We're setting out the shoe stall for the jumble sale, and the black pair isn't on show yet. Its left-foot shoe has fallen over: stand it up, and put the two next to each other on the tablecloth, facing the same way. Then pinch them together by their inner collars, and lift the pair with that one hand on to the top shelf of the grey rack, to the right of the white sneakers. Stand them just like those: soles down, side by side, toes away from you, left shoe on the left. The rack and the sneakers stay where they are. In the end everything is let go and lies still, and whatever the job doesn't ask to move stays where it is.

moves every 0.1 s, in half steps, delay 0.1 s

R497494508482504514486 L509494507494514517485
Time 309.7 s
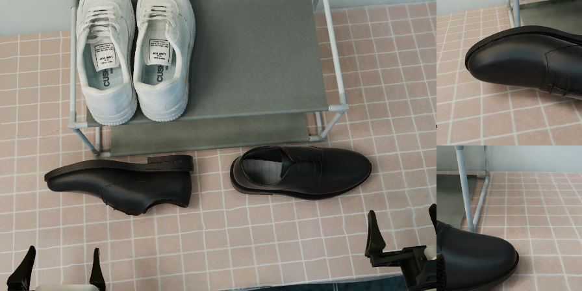C573 R576702278490528596599497512099 L431704260494535593599513502100

R492488517463508526486 L521488512486530535485
R480480530445514540480 L535478526479548558476
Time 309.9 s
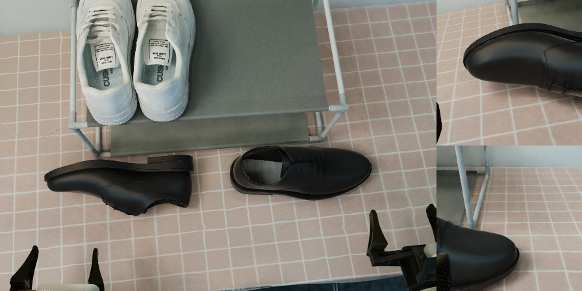C573 R575702279489536593599502511086 L433705260497539592598520495086

R469476539438520549486 L544468535478558572483
R464488530441518542480 L559472547477566582477
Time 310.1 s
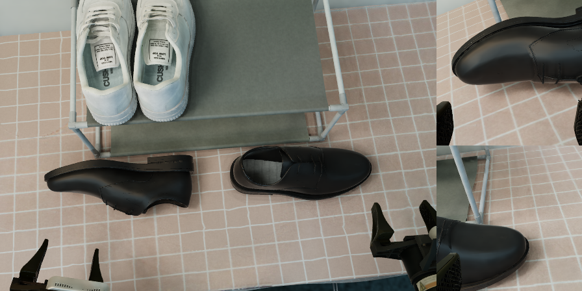C573 R573699282488550586598518504073 L436703262502547588591537478070

R463494524454520531485 L544480535485548559484
R474494517474516515493 L528488519494522534492
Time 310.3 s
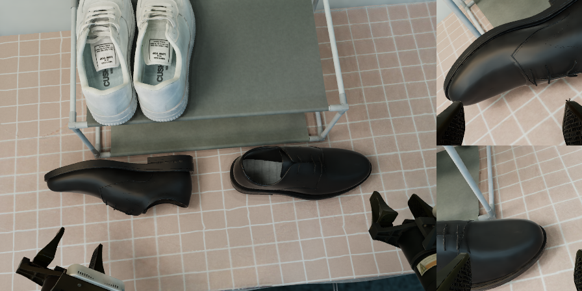C573 R569699284484561578596529497060 L440701266508553585575552460055

R463488528465526520500 L540492523491526545500
R425484538450540529486 L577500533488536573490
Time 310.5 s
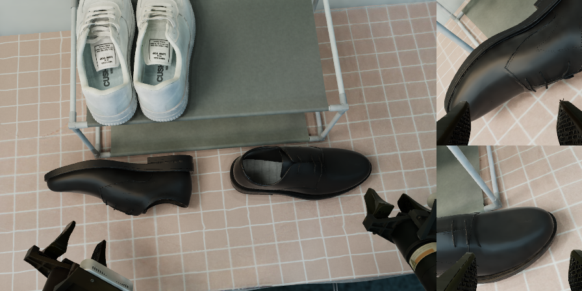C573 R567699285486566573594532489059 L443701266510556582569556454054

R387486539435552537486 L605496546491544600490
R360496530432562534490 L625500550504544607495
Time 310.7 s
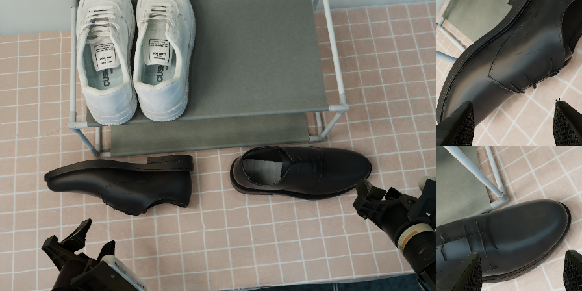C573 R558697289486577562587539471046 L451702269506563577545568442045

R349502521434566529500 L632514545508540604500
R346518511435570523500 L599532546509528578500
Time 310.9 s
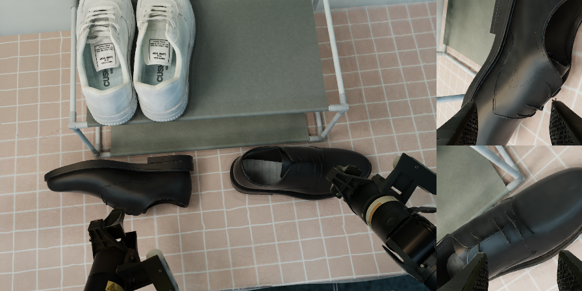C573 R545697292489587548576538448043 L463703273498563578513577438045

R346530505436570517500 L569540550510518557500
R377546500443560506500 L534526536507508531500
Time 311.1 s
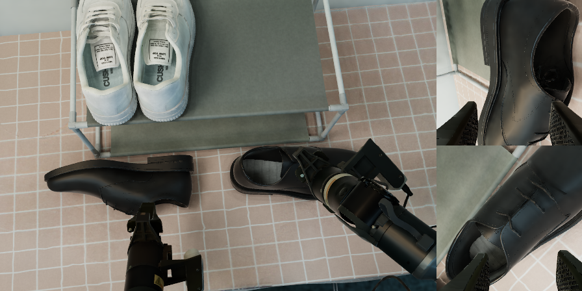C573 R531699294491594533562531428043 L470708277491561579493579439045

R406560497450548496500 L516508520507502513500
R452546495469528492500 L503498508
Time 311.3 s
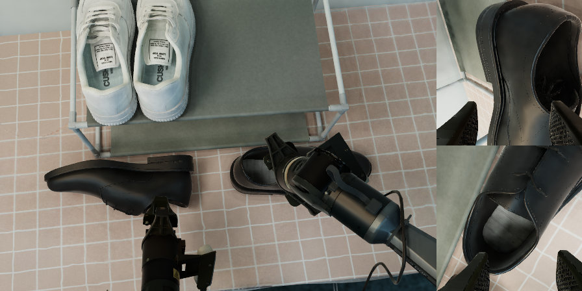C573 R521705294495598518548518414043 L472709279490559580488579440045

R481524494485512494500 L499496506
R497506494494504495500 L497496506
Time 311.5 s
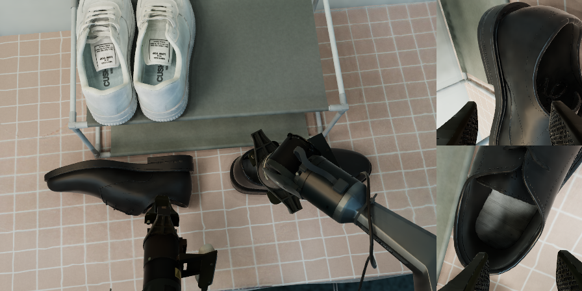C573 R519707294497599515545515412043 L472709279490559580488579440045

L497498506
L500498504
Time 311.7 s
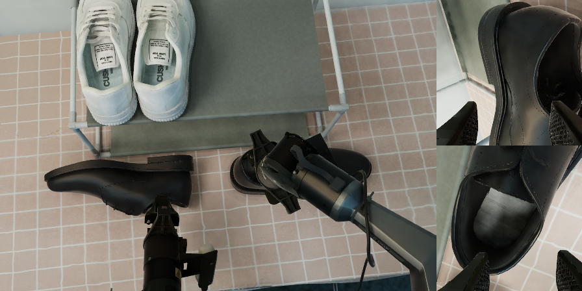C573 R519707294497599515545514412043 L472709279489558580488579440045

hold
hold
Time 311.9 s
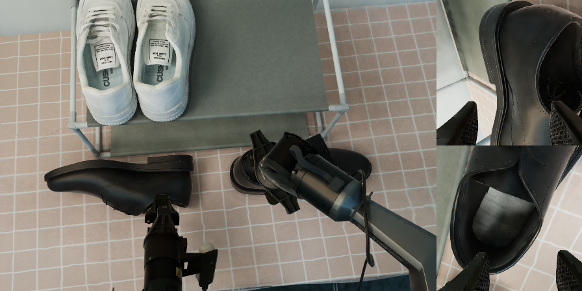C573 R519707294498599514545514412043 L472709279488558581488580441045

hold
hold
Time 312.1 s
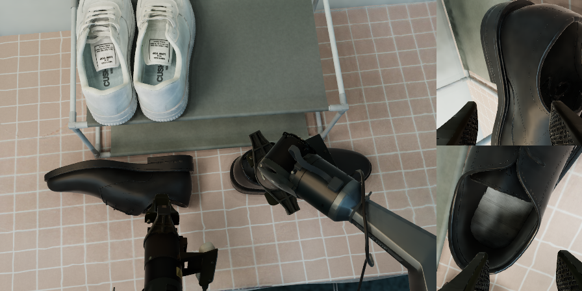C573 R519707293498599514545513412043 L471709279488558581488580441045

hold
hold
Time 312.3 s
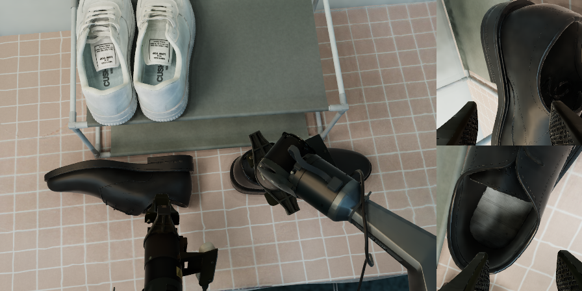C573 R519707293498599514545513412043 L471709279488558581488580441045

R507532493493498491500 L503520512
R512564485486498480500 L503542525
R516584486486500480500 L504554537
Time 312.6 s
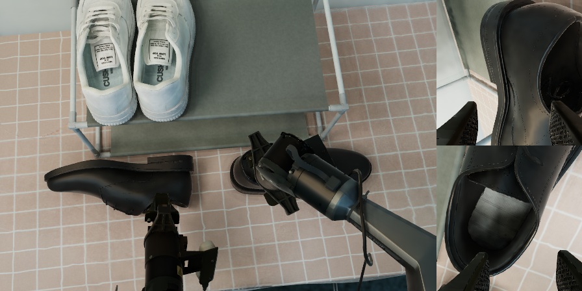C573 R519711293501599511546509412043 L471711281487557581488580442045

R517590490490500485500 L503558541496502500500
R514576498495500493500 L500548538494502499500
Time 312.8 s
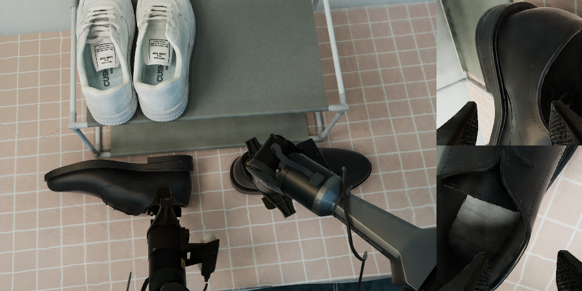C573 R521718291508599506546501411043 L472715285487557581488580442045

R507562505 L498540536494502499500
R506536481500498502486 L501522522496502498460
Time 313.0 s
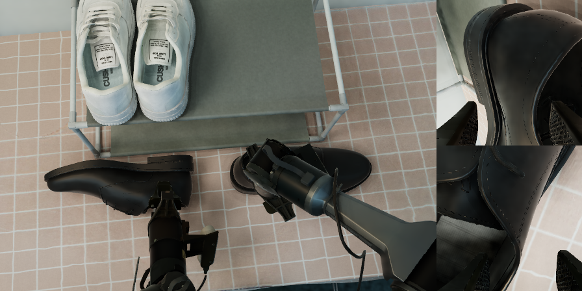C573 R521723291508600506547501411043 L471719288486558580488579441045

R511518455498496502486 L505512509496502498460
R515506439496496502482 L504500496498502498471
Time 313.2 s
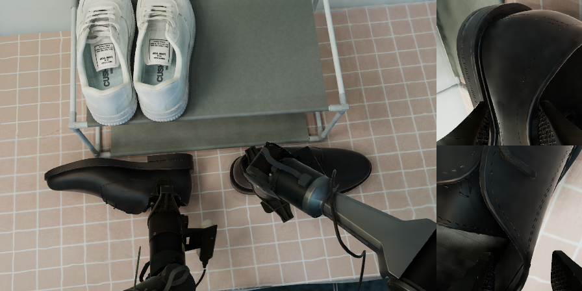C573 R521725290506600507547503412030 L470720290486558580488579440016

R517502423492496501487 L505494491498502498485
R515502441494498501475 L504488478496502498486
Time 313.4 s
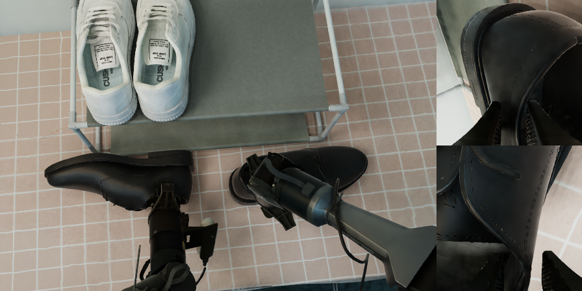C573 R522725285507600506549502413019 L471719291486557581487580441014

R510500463496500502481 L506480468496502498487
R504500480498498502491 L506464468500502496488
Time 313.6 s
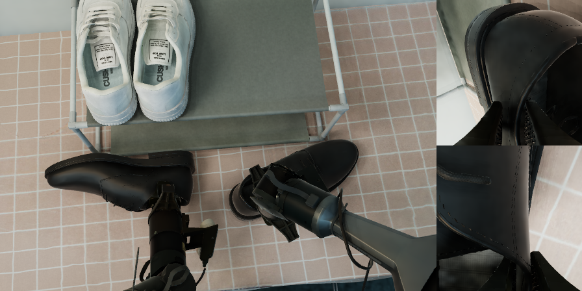C573 R523725281507600504547500412007 L471717289487557581486580441012

R503500490500496502494 L503450472506500497489
R501484490500496502494 L499438472509498495490
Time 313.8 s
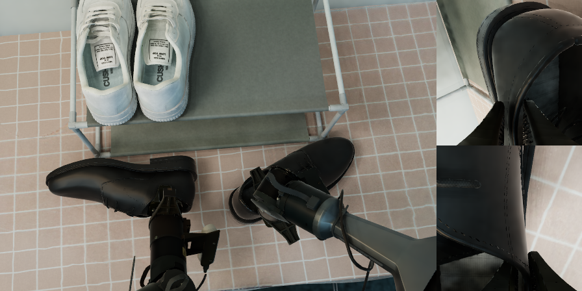C573 R523725281507600504547500412006 L472714287488556582485580442009

R499468490502496504494 L496430467509498495492
R500452484499494506494 L492444479508498499494
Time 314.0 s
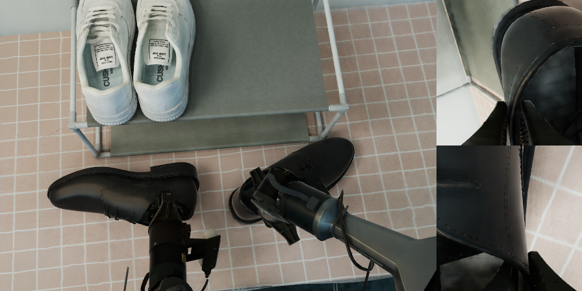C573 R523724280507600503547499412006 L473711284489557582490581442007

R500436484499494506494 L491460493507500505494
R499446492501494506494 L492472501507500505494
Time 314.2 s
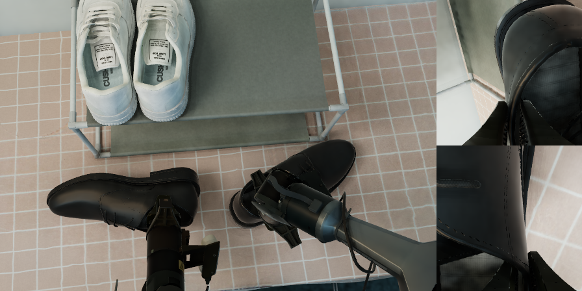C573 R524721278507600501548498412006 L472709282489556582490581443007

R496460500503496506494 L498476504506500503494
R494474503505496507494 L498476504506502503495
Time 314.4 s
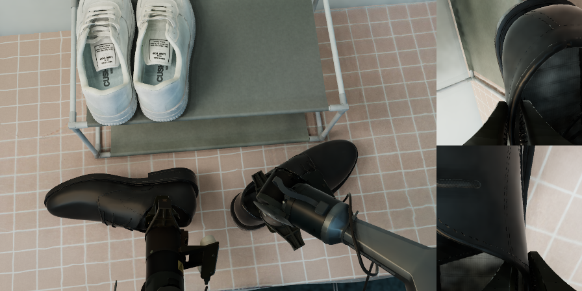C573 R524719277507600501549497413006 L472709282488556582490581443007

R494478503505498507494 L498476504506502503495
R493480505505498507494 L498480504506500503495
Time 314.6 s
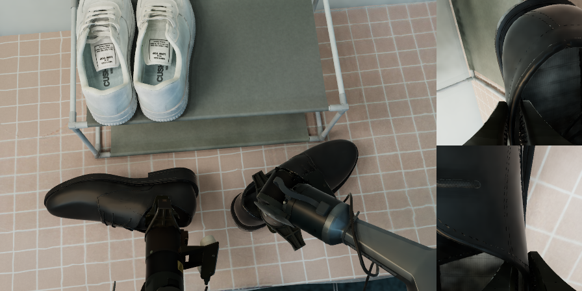C573 R524719277507600501549498413006 L472707282488555583489582444007

R493480505505498507494 L500486504
R493484505503498506494 L500492502
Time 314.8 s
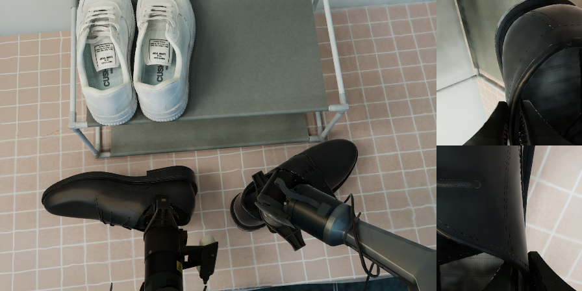C573 R524718277506600502549499413006 L471706283488554583489582444007

R496488504
R498494504
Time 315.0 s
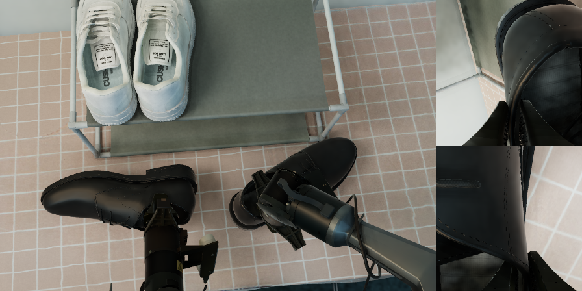C573 R523717278505600503550500413006 L471706283488554583489583445007

hold
hold
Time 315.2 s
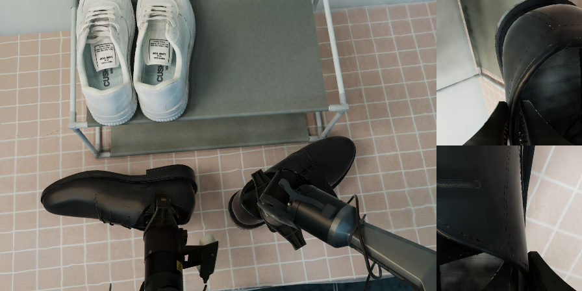C573 R523716278504600503550501414006 L471706283488554583489583445007

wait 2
R529500491500498498494 L513500493488502499495
R558498482500496496494 L526498485474502499495
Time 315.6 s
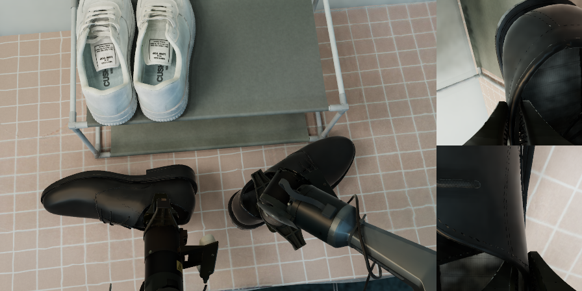C573 R523716277504600503551501414006 L472705283488555583488582444007

R578502473498486496494 L545496473456504495495
R584506469498478496494 L560498465443508491495
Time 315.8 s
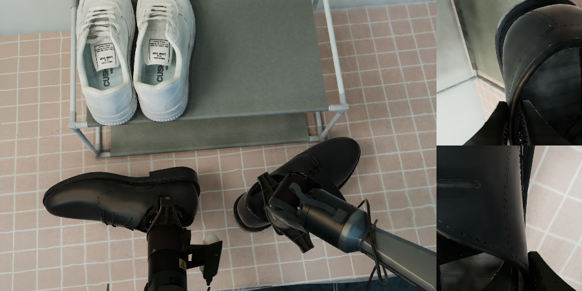C573 R531715274504600503554500416006 L476704280488565575489574434007

R577508464498468496494 L567506459433510488495
R567510459500460498494 L571512456429510486495
